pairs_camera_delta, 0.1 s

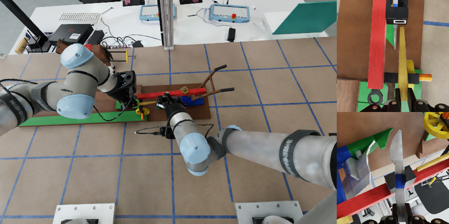R -7 -69 623, -26 -57 78, -92 -9 -37, 13. L -157 -40 653, 30 36 88, 12 91 -41, 14. Camera 696, -5 -41 -91

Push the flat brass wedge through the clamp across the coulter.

R: rotation rx=+0.0 ry=+0.0 rz=-0.1 grip=-13 | L: position x=+6 y=-2 z=+1 rotation rx=-1.5 ry=+0.5 rz=-0.1 grip=-14
